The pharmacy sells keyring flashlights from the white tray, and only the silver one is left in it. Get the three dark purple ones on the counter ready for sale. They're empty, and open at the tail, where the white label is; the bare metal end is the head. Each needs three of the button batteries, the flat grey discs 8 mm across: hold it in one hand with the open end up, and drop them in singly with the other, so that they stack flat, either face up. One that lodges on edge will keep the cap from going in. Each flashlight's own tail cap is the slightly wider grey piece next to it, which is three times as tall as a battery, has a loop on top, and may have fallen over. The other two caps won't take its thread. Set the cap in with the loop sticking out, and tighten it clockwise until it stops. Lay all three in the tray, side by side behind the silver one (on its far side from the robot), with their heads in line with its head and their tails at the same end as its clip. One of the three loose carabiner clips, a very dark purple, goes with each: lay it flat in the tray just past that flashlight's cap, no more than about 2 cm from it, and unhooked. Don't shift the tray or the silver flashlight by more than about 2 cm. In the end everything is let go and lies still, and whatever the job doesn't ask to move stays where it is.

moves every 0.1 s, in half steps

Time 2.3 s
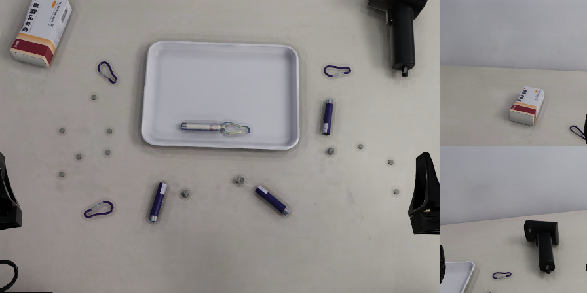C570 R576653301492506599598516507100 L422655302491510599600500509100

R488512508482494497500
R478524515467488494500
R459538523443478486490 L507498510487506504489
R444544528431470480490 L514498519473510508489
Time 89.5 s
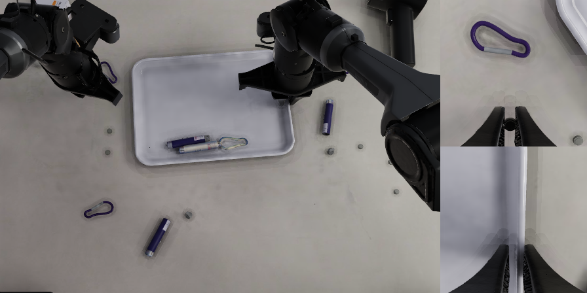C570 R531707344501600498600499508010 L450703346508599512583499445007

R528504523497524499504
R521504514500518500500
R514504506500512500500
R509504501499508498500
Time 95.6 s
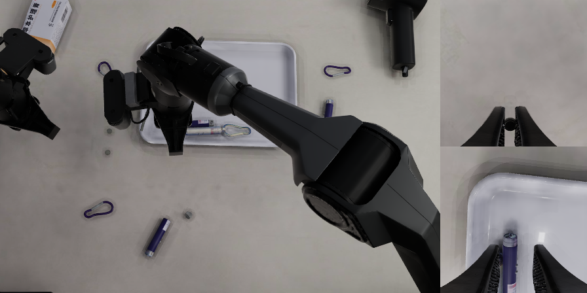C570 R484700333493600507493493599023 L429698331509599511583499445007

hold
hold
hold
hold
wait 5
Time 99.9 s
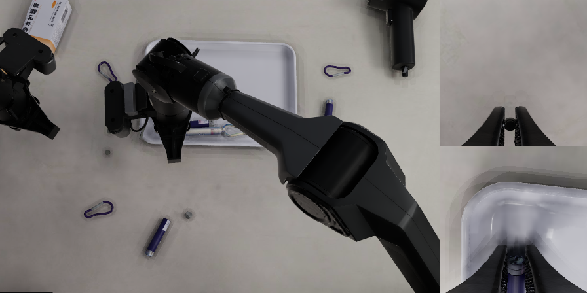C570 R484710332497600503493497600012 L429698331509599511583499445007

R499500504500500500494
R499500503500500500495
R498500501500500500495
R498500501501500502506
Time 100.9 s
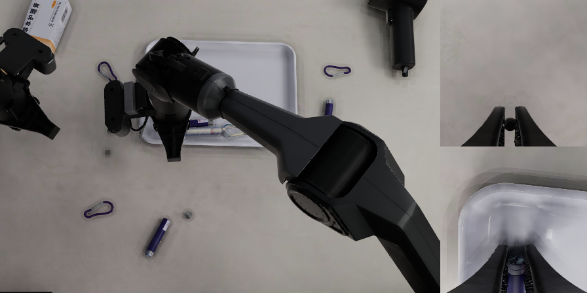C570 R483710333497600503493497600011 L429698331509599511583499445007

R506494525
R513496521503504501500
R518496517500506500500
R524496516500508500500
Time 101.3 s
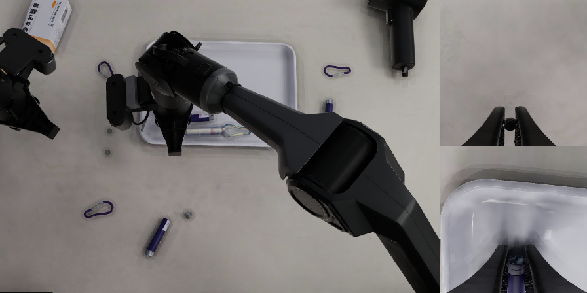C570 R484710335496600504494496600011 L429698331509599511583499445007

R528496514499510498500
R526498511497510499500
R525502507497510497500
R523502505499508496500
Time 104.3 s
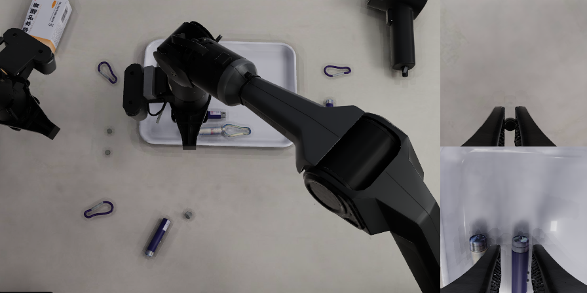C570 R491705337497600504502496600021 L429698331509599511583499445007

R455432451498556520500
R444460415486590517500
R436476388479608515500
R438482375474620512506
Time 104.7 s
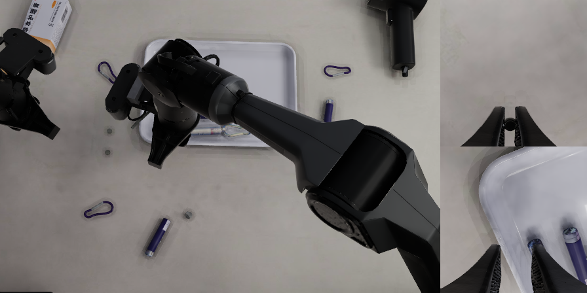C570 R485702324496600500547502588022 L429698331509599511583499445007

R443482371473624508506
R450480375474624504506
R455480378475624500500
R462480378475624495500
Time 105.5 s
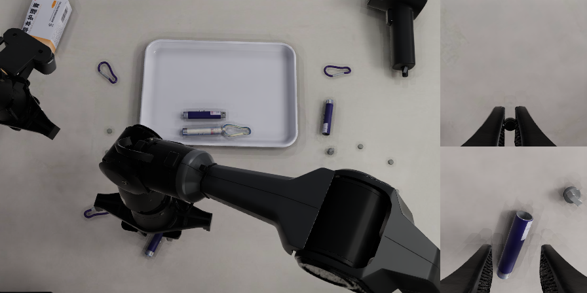C570 R480706286501598482597495474033 L429698331509599511583499445007

R477510455494550502500
R474520479499522509500
R474522491501510510500
R475518495501504510500
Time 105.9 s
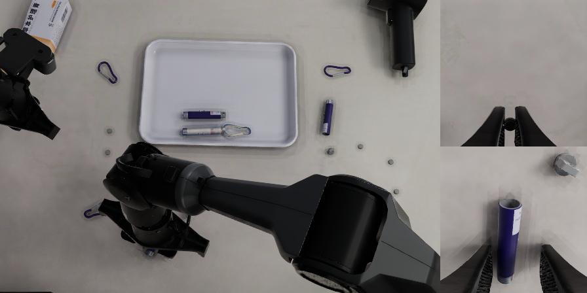C570 R479710283498598481592494460033 L429698331509599511583499445007

R479514494500502508500
R481510493500500506500
R481510493500502506500
R481510493500502506500
R481510493500500506500
R481510493500500506500
R481510493500502506500
R483510493500502506500
R481510493500500506500
R481510493500500506500
R483510493500500506500
R483510493500500506500
R483510493500500506500
R483510493500500506500
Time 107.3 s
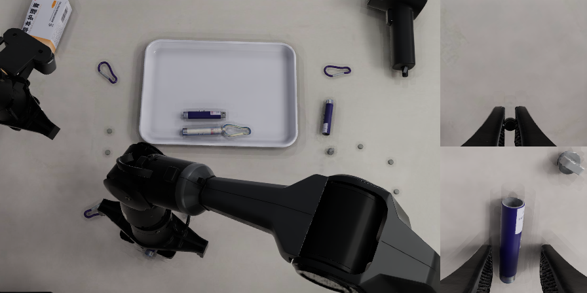C570 R478710283497598481591495460033 L429698331509599511583499445007

R486508494
R488508495
R488508495
R490508495
R490508495
R490508495
R488508495
R490508495
R490508495
R490508495
R490508495
R490508495501500504495
R490508495501500504495
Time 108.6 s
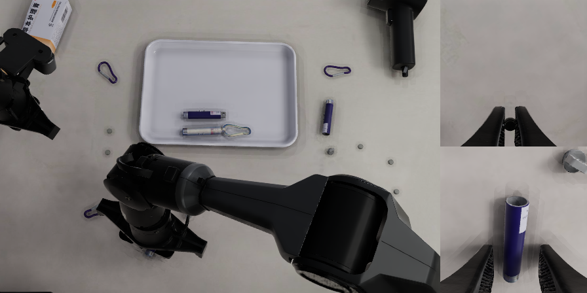C570 R478710283496598481591496460030 L429698331509599511583499445007

R490508495501500502491
R492508494501500502491
R495508491500500500491
R498508492500498500495
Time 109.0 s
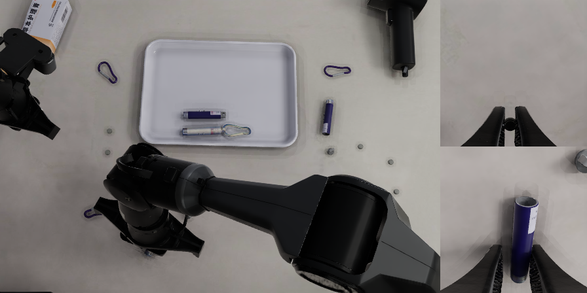C570 R476710284494598482591498459018 L429698331509599511583499445007

R501508491
R501506491
R503506491
R503506491
R503506491497498497495
R503506491497498497495
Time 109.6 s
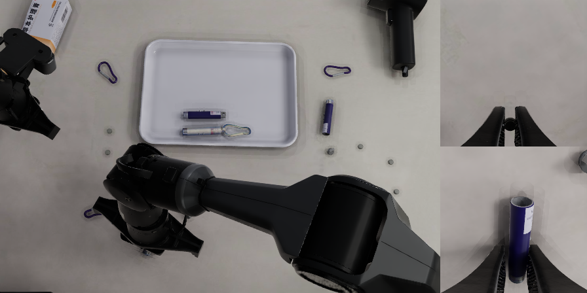C570 R476710284493598483591499459014 L429698331509599511583499445007

R503506491497498497493
R503506491497498497494
R505506490497500497495
R505506490497500497495
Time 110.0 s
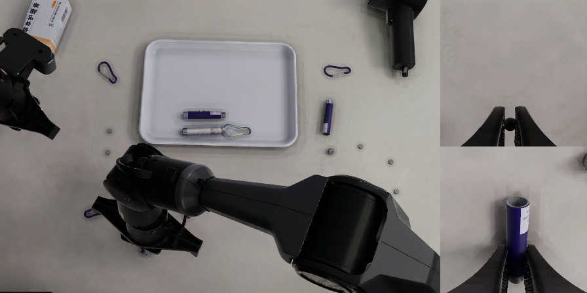C570 R476710284492598483591500459011 L429698331509599511583499445007

R505506490497500497495
R505506490497500497506
R505506490
R505480490
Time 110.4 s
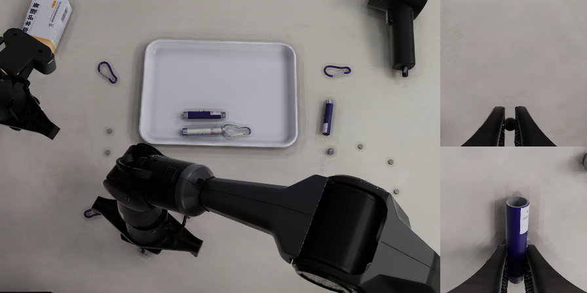C570 R476710284493598483591500459012 L429698331509599511583499445007

R505454490
R504416499503496503500
R500378515509492514500
R487360546530484541500
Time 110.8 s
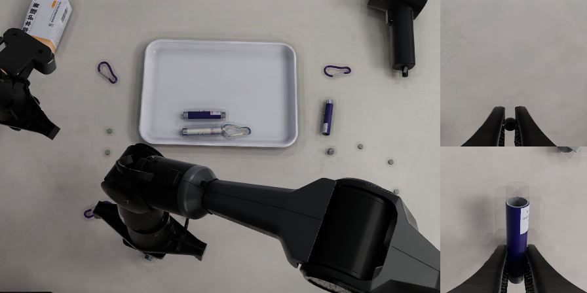C570 R477704282494598482593499462012 L429698331509599511583499445007

R482360569546474561500
R483378585561468569500
R481388598568466571500
R482394604577466564500
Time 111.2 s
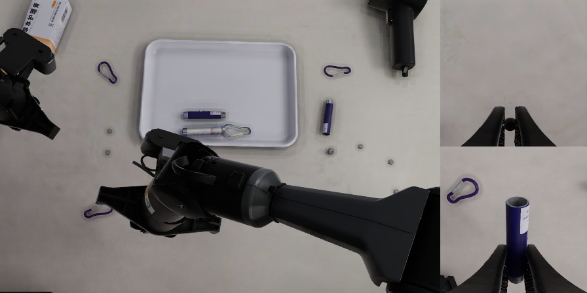C570 R476691291464593504592536484012 L429698331509599511583499445007

R483396606584466560500
R487406611591466551500
R492414616596466545500
R498434620601468535500 L522486497500504500500
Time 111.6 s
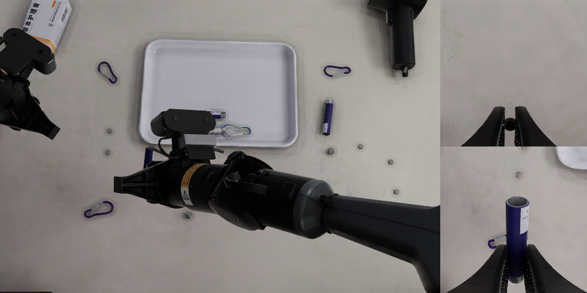C570 R476686306441574531581555523012 L430698331509599511583499445007

R503448623605470526500 L546472494500508500500
R509472627607476515500 L584446488500516500500
R514498625605482507500 L609424487501522502500
R519520620602484497500 L622416487501526502500
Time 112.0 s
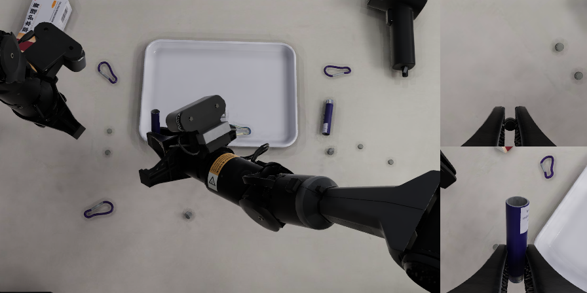C570 R478689321432552551572540556012 L441692330510599511579499439007

R521530615599488494500 L624416488501526502500
R516518598584492495500 L611438499501518502500
R513506580571494499500 L597458507501510502500
R502478554545496505500 L584480520
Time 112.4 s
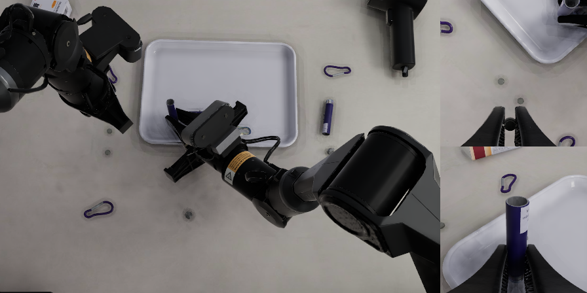C570 R484704335431533564569505572012 L462681330512599511571499429007

R491456538530498507500 L577496526
R484444528518500511500 L577504530
R482444524514500510500 L577506532
R486448523512500511500 L572506530
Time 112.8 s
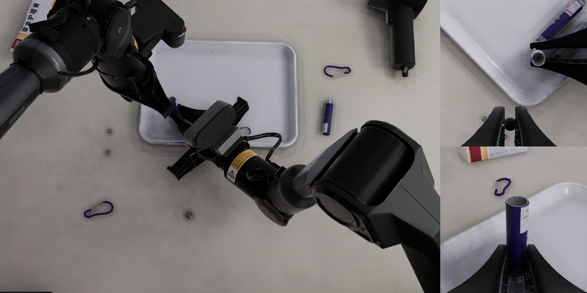C570 R484703337430530565569501573012 L475681336512599511571499429007

R486448523512500511500 L567504527
R489454518511500509500 L543502518
R492464513508500506500 L521502508
R496476508506500505500 L504500501
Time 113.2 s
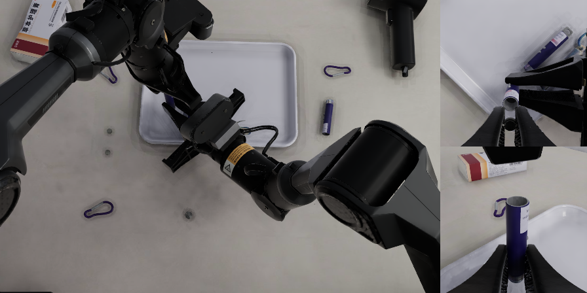C570 R483699339429524566569500573012 L482682338512599510571499429007

R499488503
hold
hold
hold
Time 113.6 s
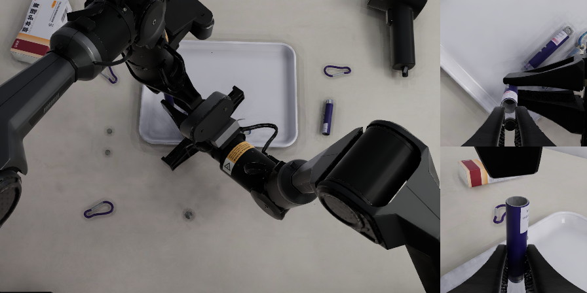C570 R482698340429523567568500573012 L482682338511599510571500429007

hold
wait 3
L501508504
L504516507
L504520507
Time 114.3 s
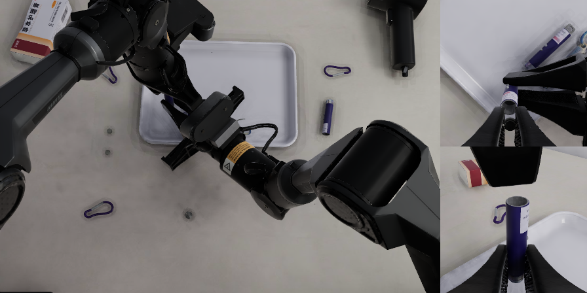C570 R482698340429523567568500573012 L482683338509599509571500429007

L506520506
L506514506
L506512506
L504506507
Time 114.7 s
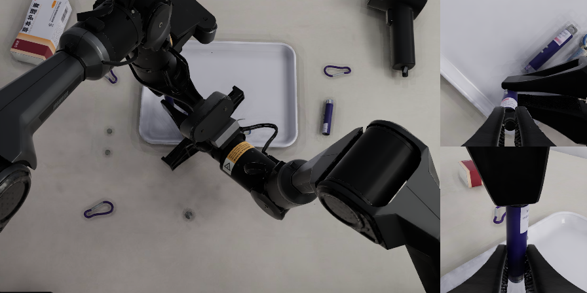C570 R482698340429523567568500573012 L483685339509599509571500429007

L502504506
L501504504
L501504504
L501504504
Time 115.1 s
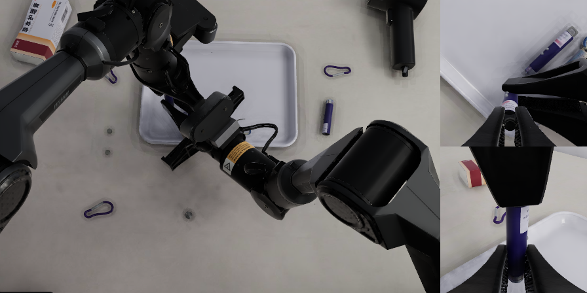C570 R482698340429523567568500573012 L483686339509599509571500429007

L501504502
hold
hold
hold
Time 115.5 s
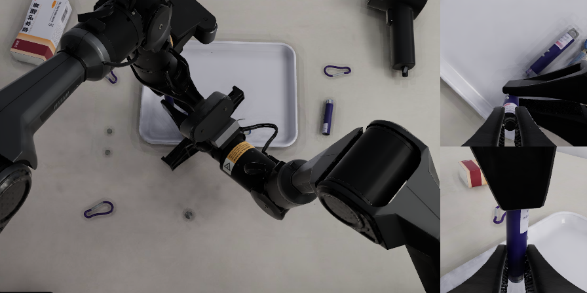C570 R482698340429523567568500573012 L483686339510599510571500429007

hold
hold
L500500500500500500514
L500500500500500500508
hold
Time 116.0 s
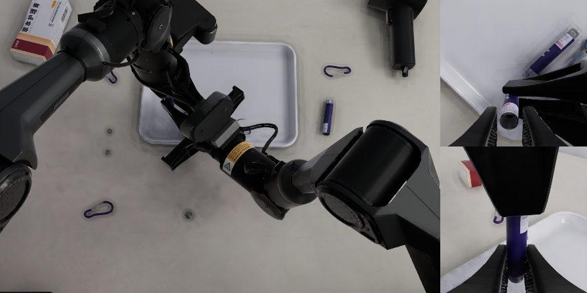C570 R482698340429523567568500573012 L483686339510599510571500429016

hold
hold
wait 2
L487488492
L471478482
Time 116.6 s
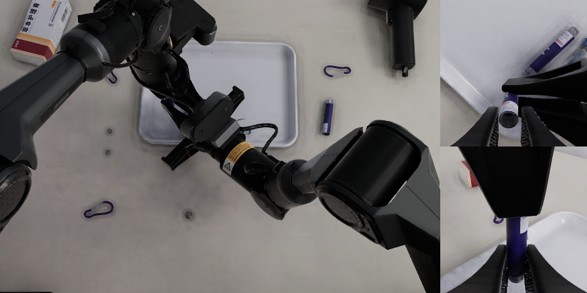C570 R482698340429523567568500573012 L482686338509599509571500429015

L439500458
L413522443
L402562436501498497500
L407588439
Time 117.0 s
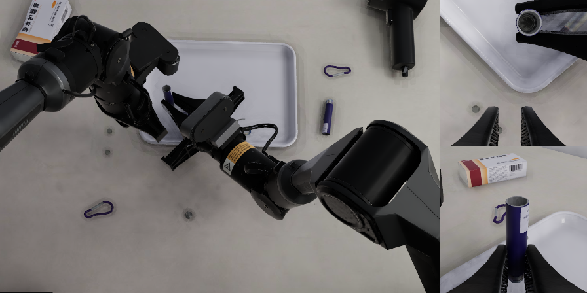C570 R483698340429523567568500573012 L468693328508599507571500430015

L421592449505496496506
L432588458505496496506
L462568480507498496500
L484552497505500496500
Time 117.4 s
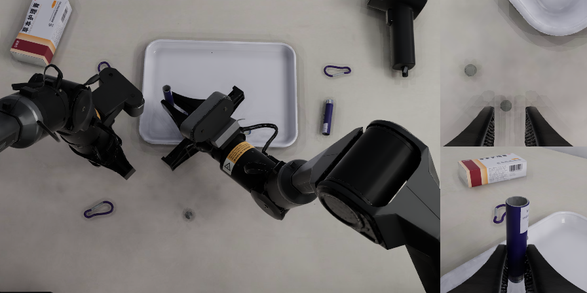C570 R483698340429523567568500573012 L457707321508599509572500431020

L499538504
L501530504
L503518501
L502510499
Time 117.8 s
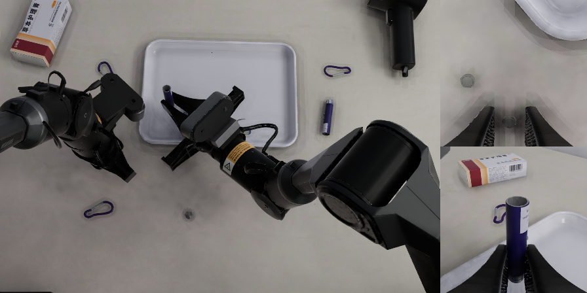C570 R483698340429523567568500573012 L457711321509599510572500430020

L502504499
L500504500
L500504500
L502504499
L502504499
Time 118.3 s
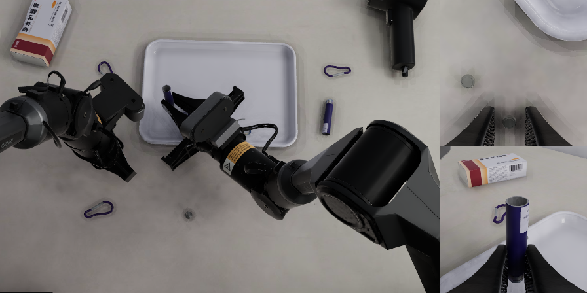C570 R483698340429523567568500573012 L457711321509599510572500431020

L499504498
hold
hold
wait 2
L499502498500498500495
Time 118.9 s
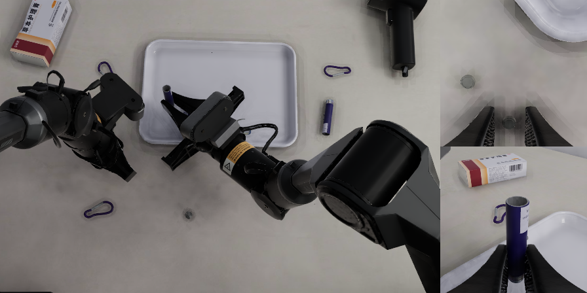C570 R483698340429523567568500573012 L457711321510599510572500431020

L500502500500498500495
L499502498500500500491
L497502499500500500492
L497502499500500500493
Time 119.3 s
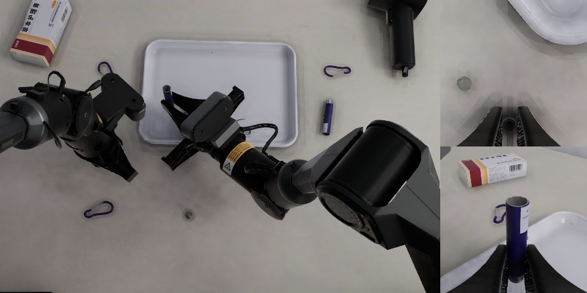C570 R483698340429523567568500573012 L458711321510599510573499431009

L497502499500500500495
L497502499501502502495
L496502499501502502495
L496502499501502502495
L496502499500502500506
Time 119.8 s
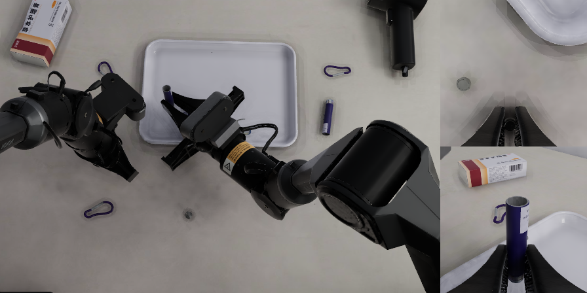C570 R483698340429523567568500573012 L458711321511599510573499431007

L497502499
L501480502
L506458506
L527422519
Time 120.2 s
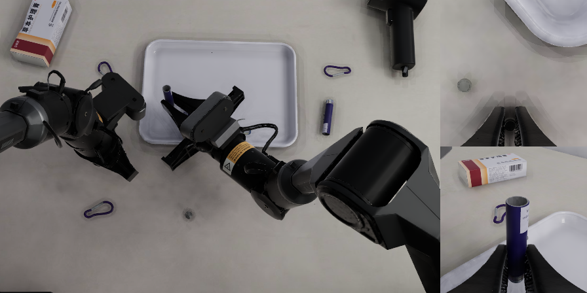C570 R483698340429523567568500573012 L458710322511599510572499431007

L548388533
L564364543503502501500
L573358544503504501500
L575380544
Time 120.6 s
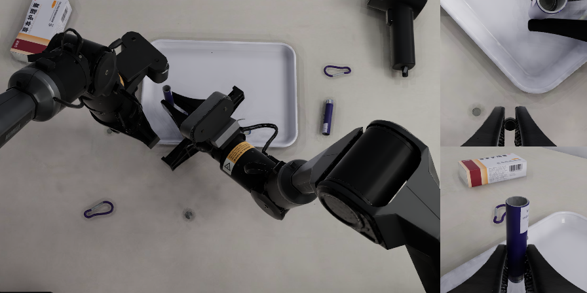C570 R483698340429523567568500573012 L467695329511599510572499431007

L575402544
L566440538
L561466533
L537480518
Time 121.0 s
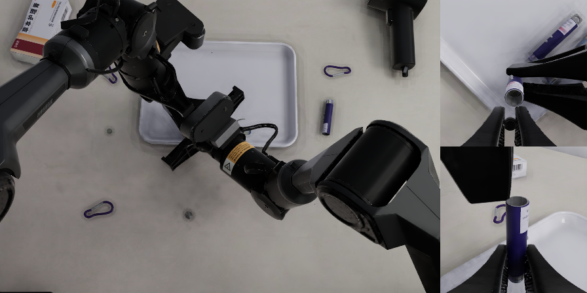C570 R483698340429523567568500573012 L479686337511599510571499430007

L516482505
L501480497
L497478497
L497478497
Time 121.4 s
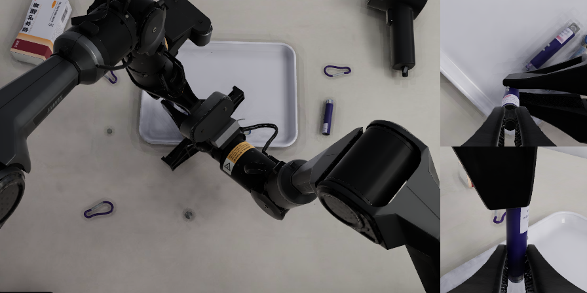C570 R483698340429523567568500573012 L482686338510599509572499430007

L499480498
L500482500
L502484499
L500490500
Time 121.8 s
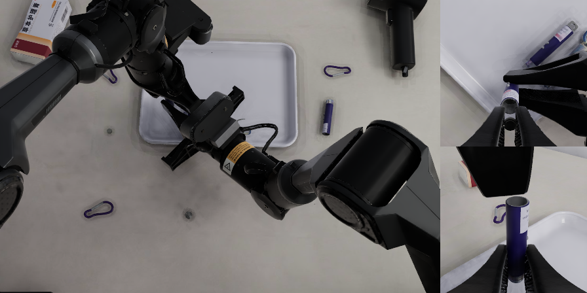C570 R483698340429523567568500573012 L482684338510599510571500430007

L500496500
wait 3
L506506506
L512512513
L511514513
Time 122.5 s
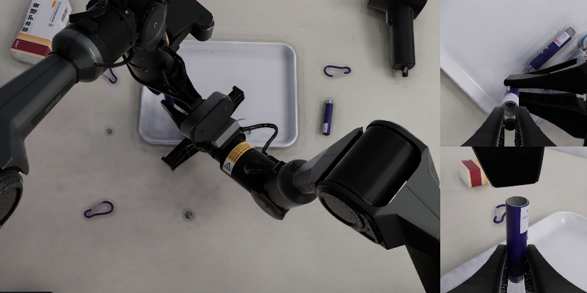C570 R482698340429523567568500573012 L483683339511599511571500430007

L507522508
L503520501
L503516501
L503514501
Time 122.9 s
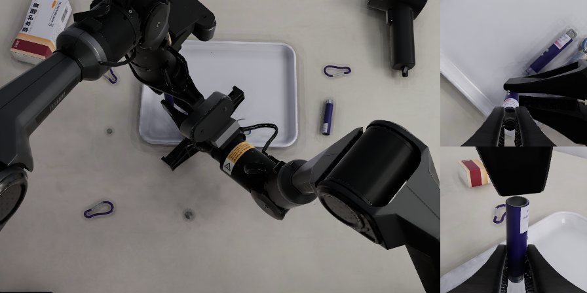C570 R482698340429523567568500573012 L483684339510599510571500430007

L503514501
L503512501
L501512502
L501510502
L501506502
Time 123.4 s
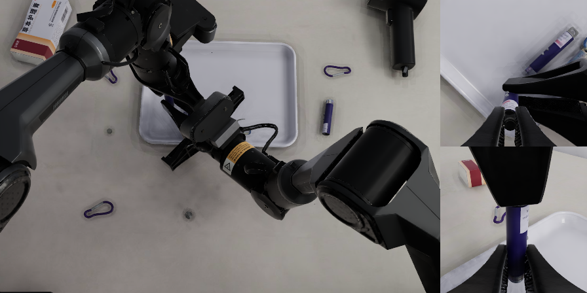C570 R483698340429523567568500573012 L483686339509599509571500430007

hold
hold
hold
hold
